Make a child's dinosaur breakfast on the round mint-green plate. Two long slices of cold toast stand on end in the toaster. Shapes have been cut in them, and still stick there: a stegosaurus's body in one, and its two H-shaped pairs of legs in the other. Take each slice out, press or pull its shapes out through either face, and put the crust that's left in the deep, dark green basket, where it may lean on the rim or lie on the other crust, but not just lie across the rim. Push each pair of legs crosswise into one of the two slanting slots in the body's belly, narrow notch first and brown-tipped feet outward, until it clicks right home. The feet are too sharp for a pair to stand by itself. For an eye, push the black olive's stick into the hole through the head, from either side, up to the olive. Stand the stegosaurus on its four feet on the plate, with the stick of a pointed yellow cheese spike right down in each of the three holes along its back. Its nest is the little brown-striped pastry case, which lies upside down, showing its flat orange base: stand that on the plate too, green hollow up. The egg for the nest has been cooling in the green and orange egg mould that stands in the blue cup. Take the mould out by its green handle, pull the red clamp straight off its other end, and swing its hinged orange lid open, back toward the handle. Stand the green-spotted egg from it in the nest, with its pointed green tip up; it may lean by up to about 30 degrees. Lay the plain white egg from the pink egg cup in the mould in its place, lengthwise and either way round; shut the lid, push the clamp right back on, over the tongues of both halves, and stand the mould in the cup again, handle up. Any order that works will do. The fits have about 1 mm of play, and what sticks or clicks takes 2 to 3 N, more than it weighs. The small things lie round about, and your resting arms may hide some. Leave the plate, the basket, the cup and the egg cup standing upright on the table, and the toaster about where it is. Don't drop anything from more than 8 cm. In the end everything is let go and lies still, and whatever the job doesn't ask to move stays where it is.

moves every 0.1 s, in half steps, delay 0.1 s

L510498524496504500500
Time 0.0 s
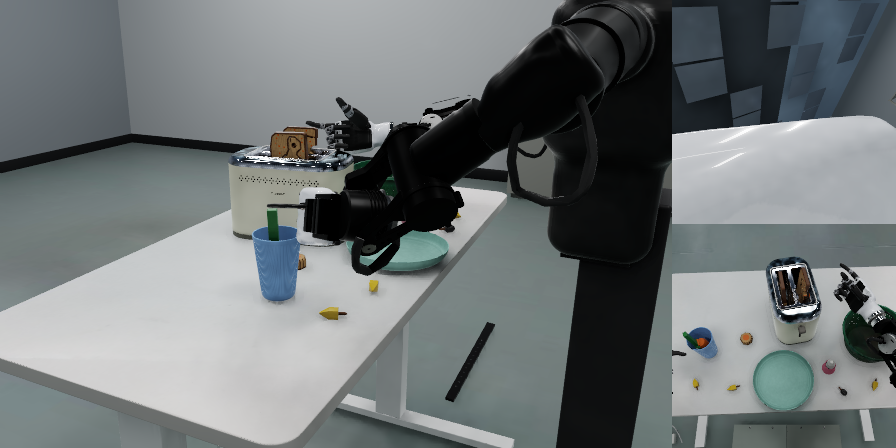C518 R494549608431429483432555549094e612545597 L507562478552488584418520554095e551514398

L520494546489508501500
L532494573483518507494
L536500589477524512494
L531502597479530520491
L523504594482536525493
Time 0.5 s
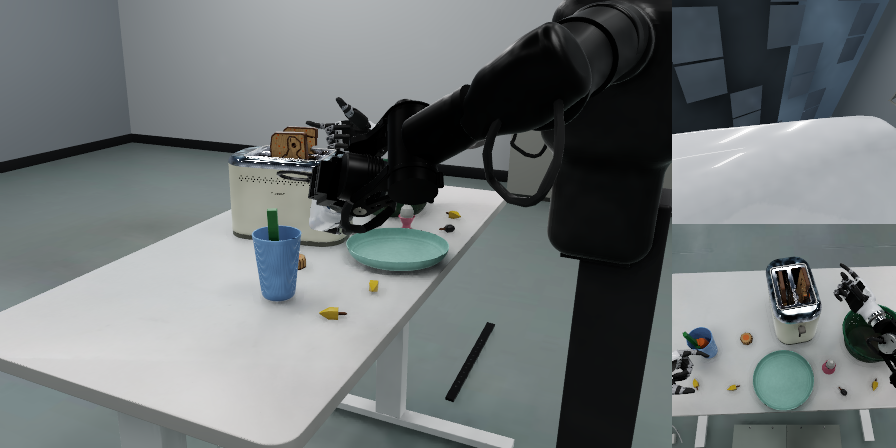C518 R494549608431429483432555549094e612545597 L513564493563504578424525560089e547515401

L510508587485540531491
L497512581486540537494
L482518573489538544492
L474524566491538548494
L465530557491536548492
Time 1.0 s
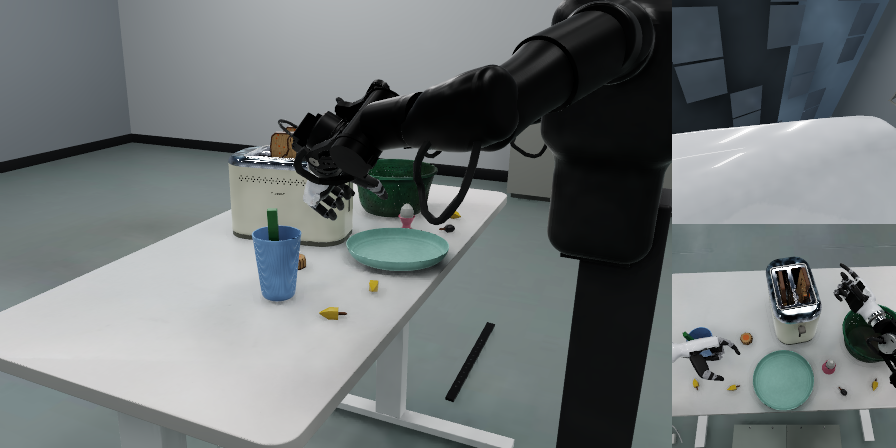C518 R494549608431429483432555549094e612545597 L514570511578540549442515580075e536523415

L459532551492532549495
L450536547492530554493
L447540542492528554495
L441540538492524554494
L440542536491524555500
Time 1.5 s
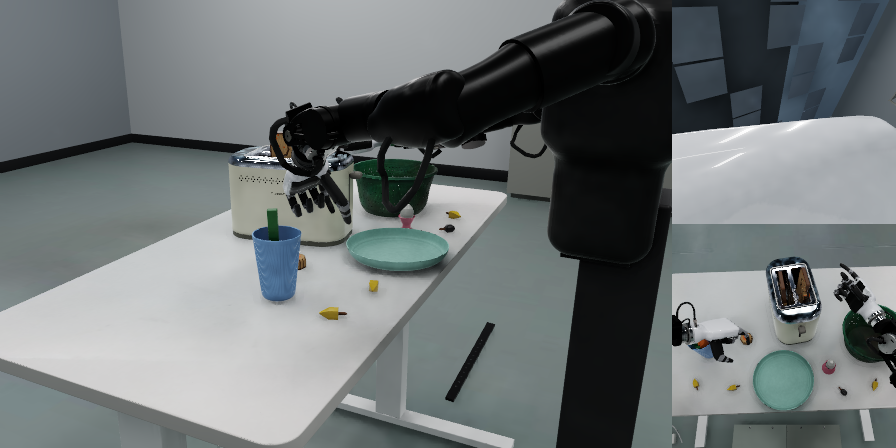C518 R494549608431429483432555549094e612545597 L502582520559577523462501593062e528525431

L439542535491522555500
L438542537491522555500
L447538533489518547500
L461532532489516540500
L473524526493512529500
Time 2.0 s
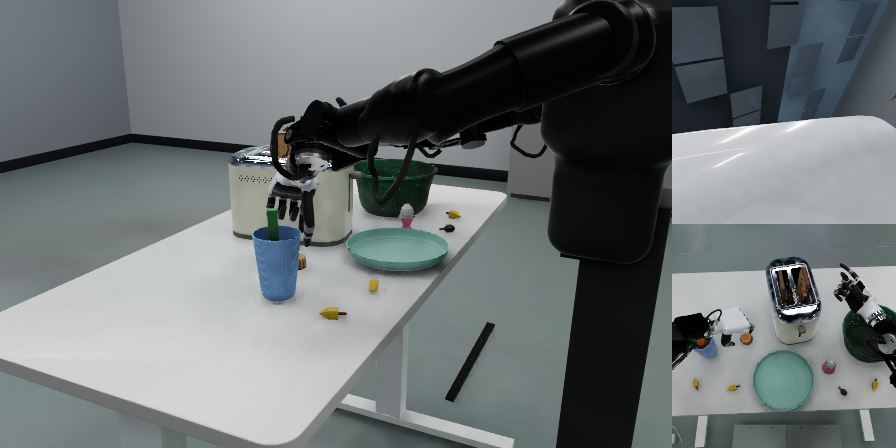C518 R494549608431429483432555549094e612545597 L488594526522597507479498598060e525526442

L483516518494508519500
L490508510498504510500
L497500506e497492506
L500500500e497490504
L496494500
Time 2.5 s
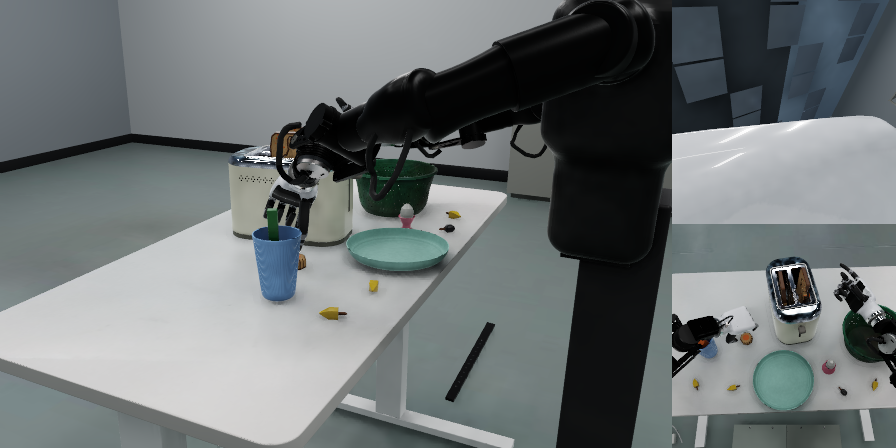C518 R494549608431429483432555549094e612545597 L484598529508600502486500599060e524527447

hold
hold
hold
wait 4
L499516503
L501528502
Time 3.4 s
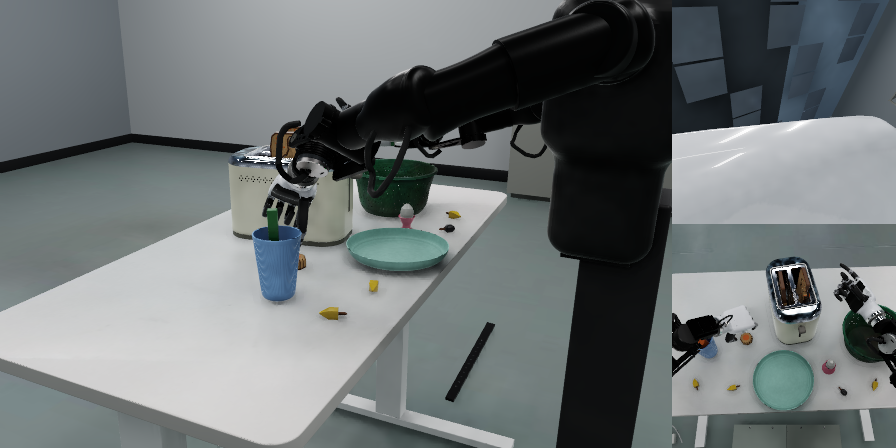C518 R494549608431429483432555549094e612545597 L484598529507600502486499599060e524526448

L503530501
L503526501
L500522500e499498514
L502520499e499496514
L496506505
